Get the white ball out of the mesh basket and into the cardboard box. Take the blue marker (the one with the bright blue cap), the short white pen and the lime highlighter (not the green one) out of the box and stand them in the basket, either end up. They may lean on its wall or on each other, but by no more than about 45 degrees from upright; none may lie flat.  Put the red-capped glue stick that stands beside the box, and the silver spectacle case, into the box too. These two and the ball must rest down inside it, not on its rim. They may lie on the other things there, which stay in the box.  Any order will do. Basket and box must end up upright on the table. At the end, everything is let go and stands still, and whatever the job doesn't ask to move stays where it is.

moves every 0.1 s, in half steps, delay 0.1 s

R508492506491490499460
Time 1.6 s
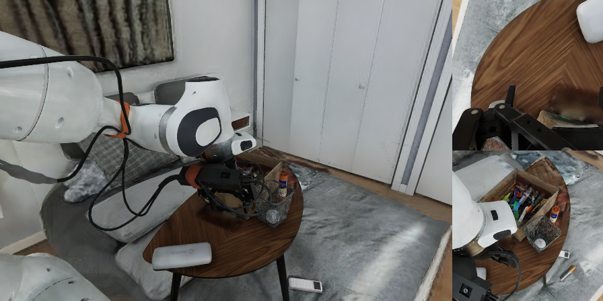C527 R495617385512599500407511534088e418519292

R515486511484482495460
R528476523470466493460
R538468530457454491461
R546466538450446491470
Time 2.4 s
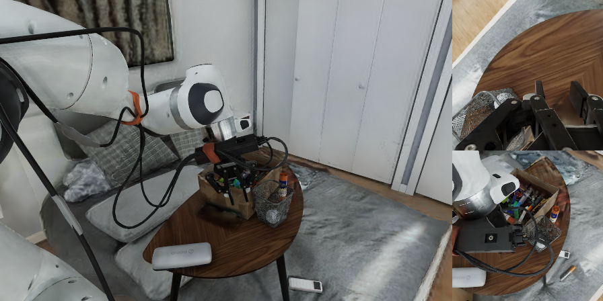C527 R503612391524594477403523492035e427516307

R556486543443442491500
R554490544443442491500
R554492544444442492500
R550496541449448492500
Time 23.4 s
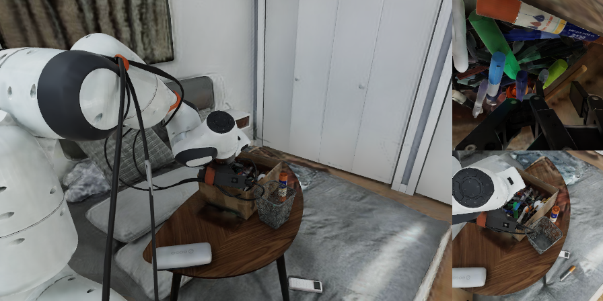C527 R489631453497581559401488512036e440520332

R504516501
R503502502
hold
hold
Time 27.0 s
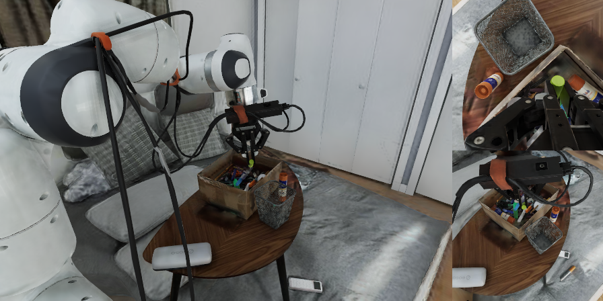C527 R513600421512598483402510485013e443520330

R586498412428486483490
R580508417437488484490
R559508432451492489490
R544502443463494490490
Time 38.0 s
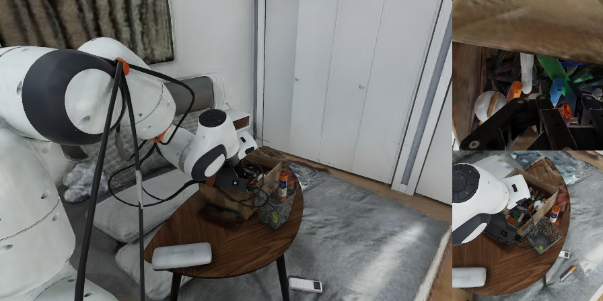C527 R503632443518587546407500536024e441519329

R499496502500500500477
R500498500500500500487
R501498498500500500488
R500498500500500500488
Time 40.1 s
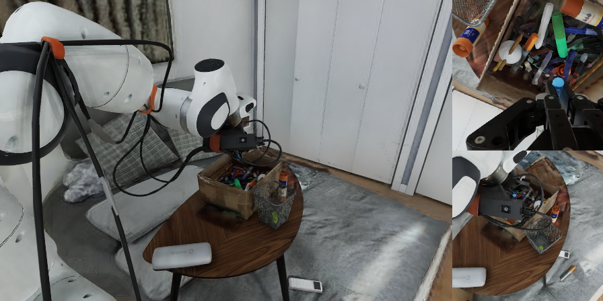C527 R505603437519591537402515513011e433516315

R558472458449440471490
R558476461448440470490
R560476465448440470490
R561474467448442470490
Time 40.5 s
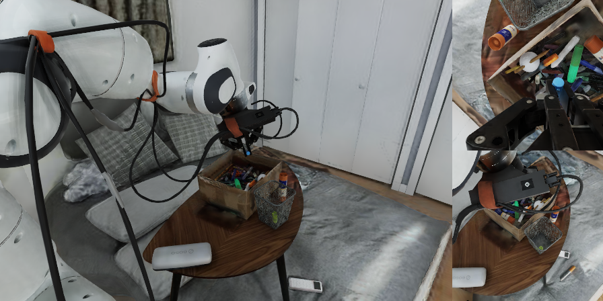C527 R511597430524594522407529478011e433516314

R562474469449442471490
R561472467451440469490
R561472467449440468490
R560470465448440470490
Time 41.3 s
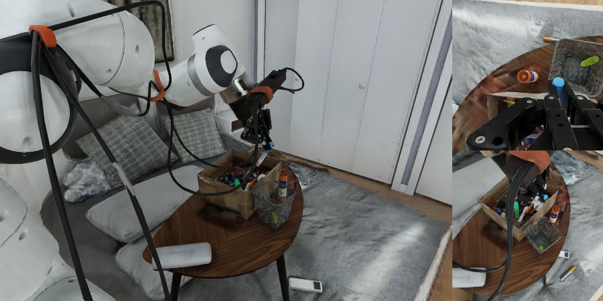C527 R527586419550587500454526415011e434516316

R557496455451442469490
R554510453454446472490
R548520454460450473490
R537524463470458481490
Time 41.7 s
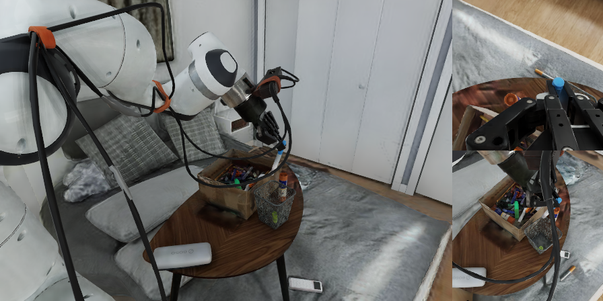C527 R536585413562578495481509402011e434516315

R527524470479468485490
R514516481487478491490
R505508489495486494490
R504504495498492496490
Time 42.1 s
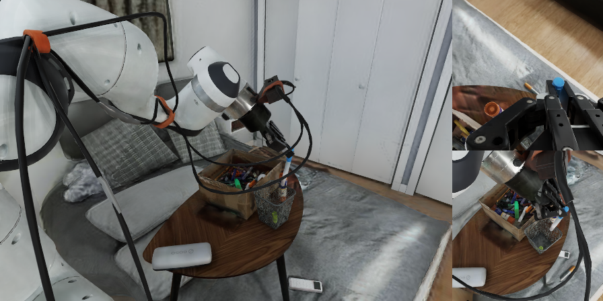C527 R539588410566575496493500400011e434516313

R502502497500494497490
R504502498500494497490
R504504498
R504504498
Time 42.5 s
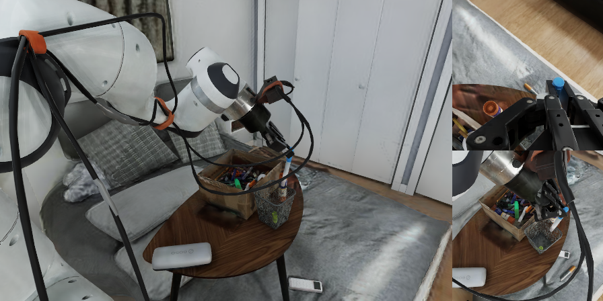C527 R539588410567574497495500400011e433516313

hold
hold
hold
hold
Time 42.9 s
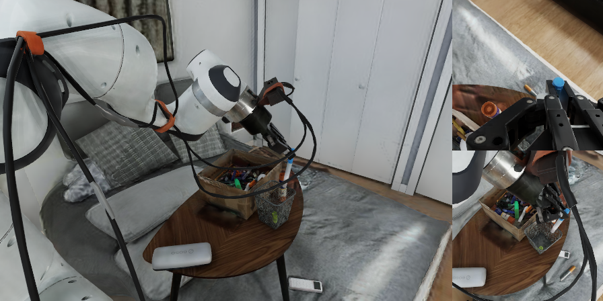C527 R539589409567574498496500400011e433516312

hold
hold
hold
hold
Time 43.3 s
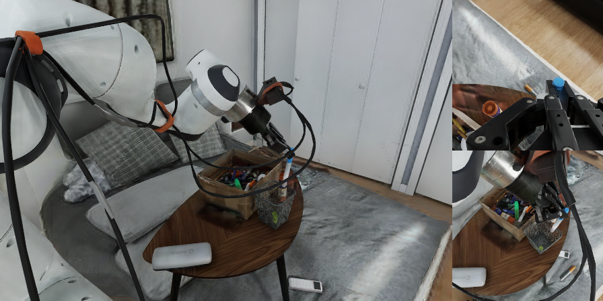C527 R539588410568574498497500400011e433516313

hold
R500524500501502506490
R500550500499502512490
R499592502499502512490
R499626504502502511490
R501648506503502510490
R504654505504504505490
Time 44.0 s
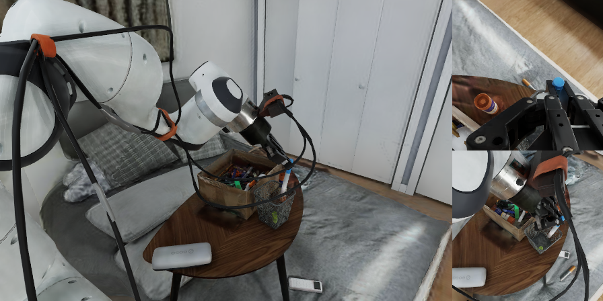C527 R538599409565576497498498400011e434516315

R505618506
R507584507504504501490
R509542509506504499490
R509516509506504499490
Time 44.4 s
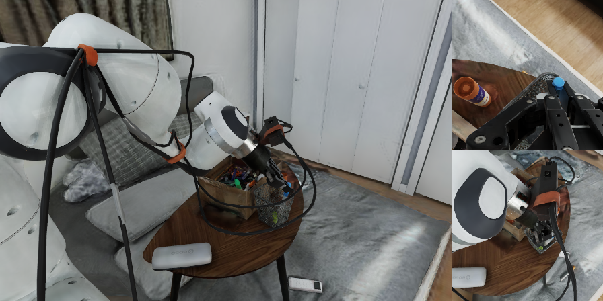C527 R538617409563577497498498400011e439517320

R508504506506504499490
R506502505504504498490
R506502505504504498490
R508502503504506498490
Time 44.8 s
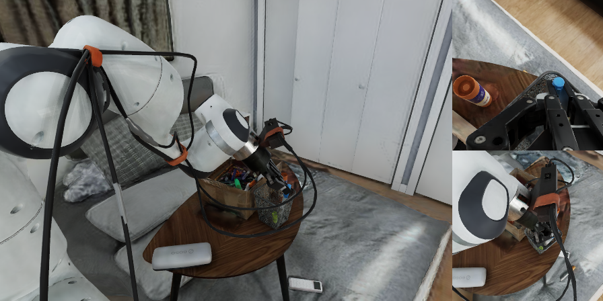C527 R538618409563577497498498400011e439517321

R505502504
R504504505
R503504507
R500502507
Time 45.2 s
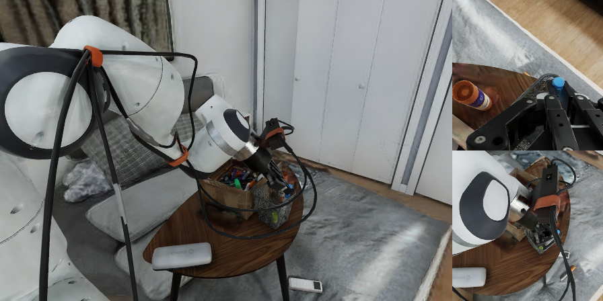C527 R539618409564577497496500400011e440517321

R501500506
R502498504
hold
hold
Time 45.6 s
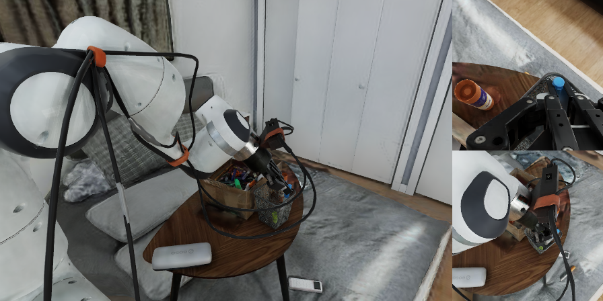C527 R539618410564577497496500400011e440517322

hold
hold
R498500499499500502514
R498500499499500502514
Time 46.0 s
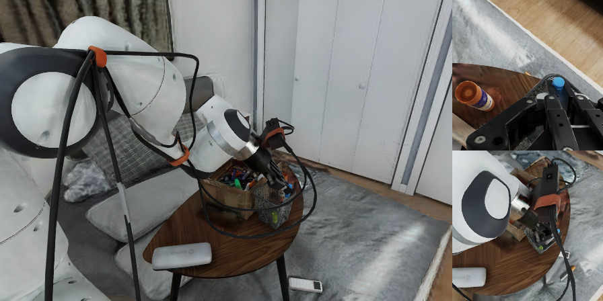C527 R539618410564577497496500400011e440517322

R498500499499500502514
R498500499499500502506
hold
hold
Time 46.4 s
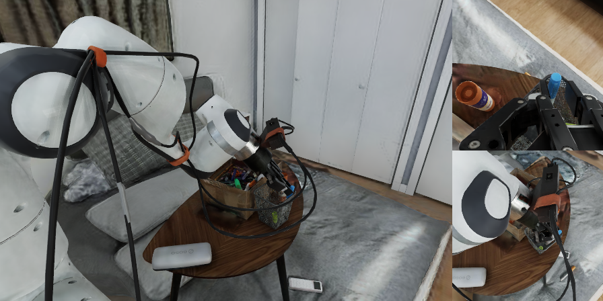C527 R539618410564577497496500400026e440517322

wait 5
R494470498
R490440497
R478404504508512503500
R464376509516522505500
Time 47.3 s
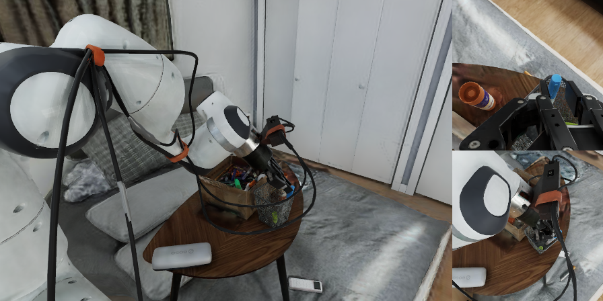C527 R539615410563578497495500400026e439517321

R457400516529540508500
R455434522538550513500
R458474524544562514500
R463502527547568514500
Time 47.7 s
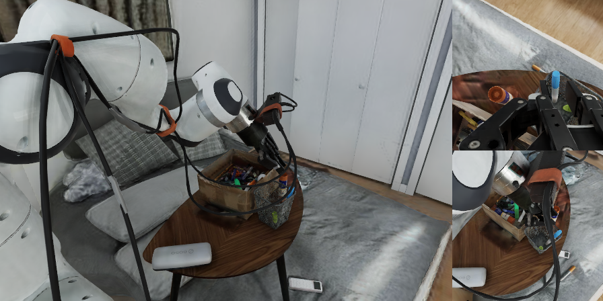C527 R533601414557582497477513403026e436516317

R468512531547570514500
R470514535548572515500
R470514538547572517500
R470512538547574517500
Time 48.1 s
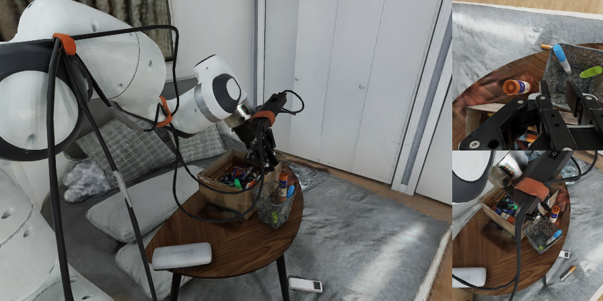C527 R528602418549587500446530421026e436516318

R472510539547574517500
R472510539548574515500
R472510542548572515500
R473510544551572515500
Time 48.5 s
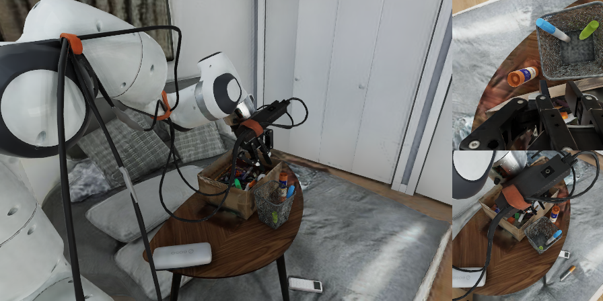C527 R523604423541591504420537453026e437517320

R474512546551572515500
R474514543551572515500
R473516540551572515500
R471518536553572516500
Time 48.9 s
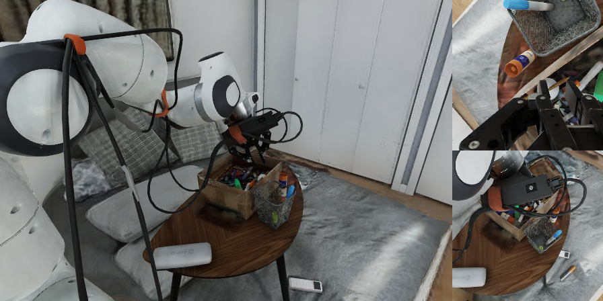C527 R518605430535593514406535497026e437517320

R470524535553572516500
R471528533553572516500
R473538527547566514500
R476546522543560512500
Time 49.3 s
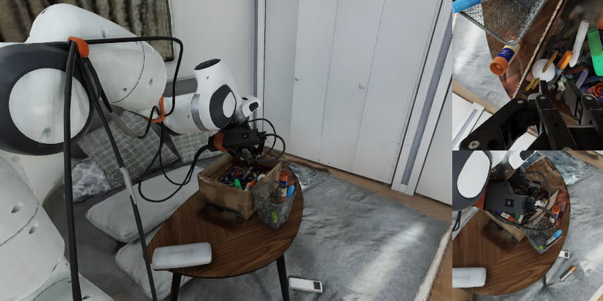C527 R514608436533592523408525531026e437517321

R483552513533544509500
R491556506524532505500
R500540500514520501500
R504522498510512497500
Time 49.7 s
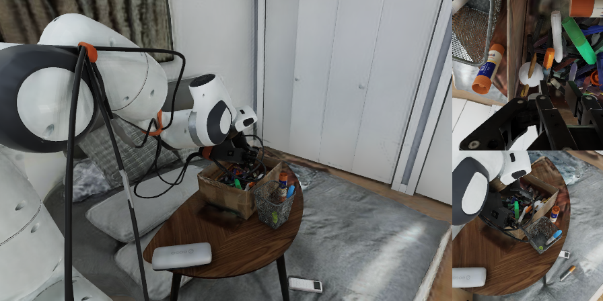C527 R511615439532590530416513553026e437517322

R505508496505508496500
R505500496504506495500
R505500496504504495500
R506500495504504495500
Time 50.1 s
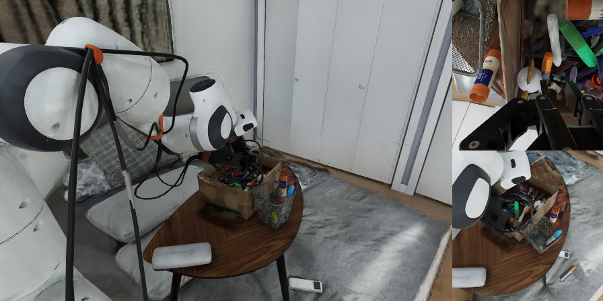C527 R511617439533590530418511555026e438517323

R505500494504502495500
R502502494
R499500494
R498498496
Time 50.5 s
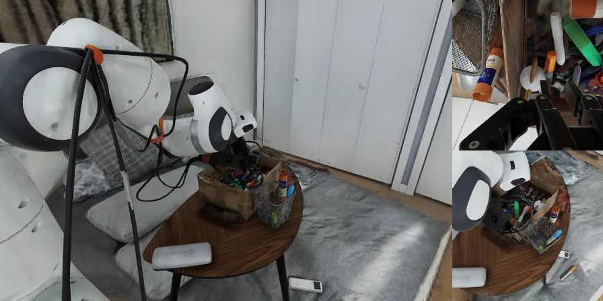C527 R511618439535589531418512556026e437517323

R498496496
R500494497
R500496497
hold
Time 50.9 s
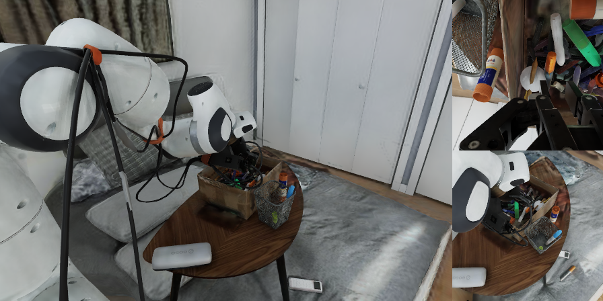C527 R511617438535588531418512557026e437517323

hold
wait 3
R500516500
R500530500
R500556500
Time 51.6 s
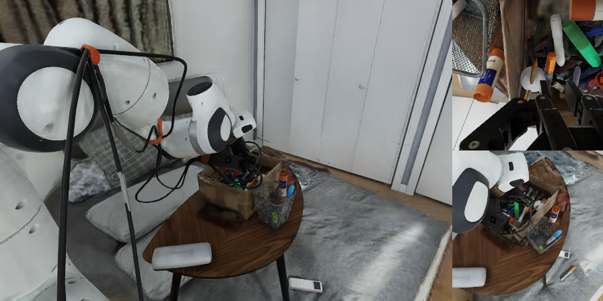C527 R511618438535588531418513556026e437517323

R502576504
R503588507502502501500
R503590510
R503570512
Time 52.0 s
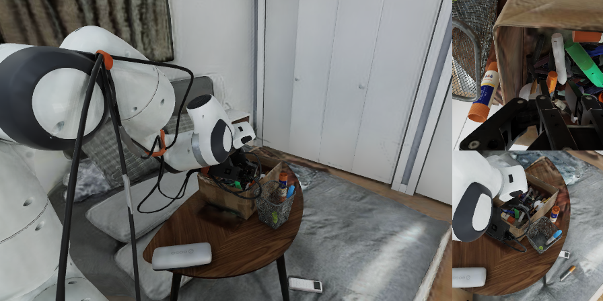C527 R511627436536588531419513556026e439518325

R502550514
R505526514
R505512514
R501506508
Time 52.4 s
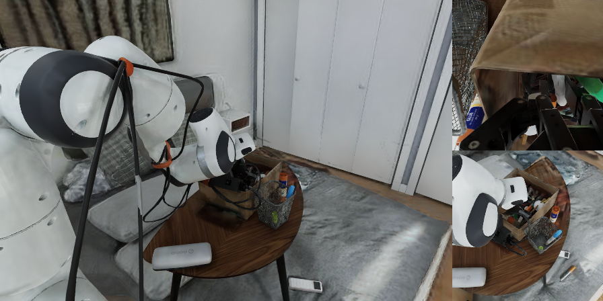C527 R510634436535589531419513557026e442519329

R495504504
R488504496
R479506488
R479504485
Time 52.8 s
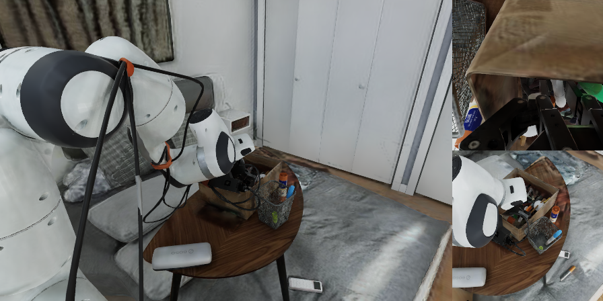C527 R510635436535588531419512557026e442519329

R478502482
R483502485
R488502489
R492502494
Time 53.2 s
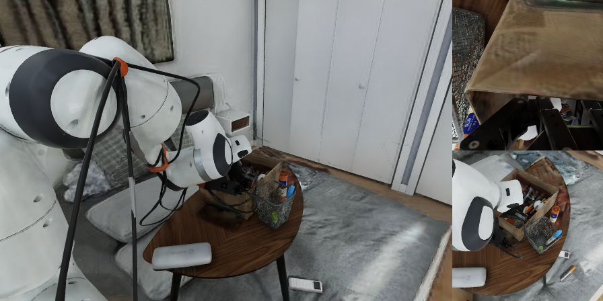C527 R508635435535588531419512557026e441518327

R495502496
R497502498500502500474
R497502500500502500474
R498502499500502500477
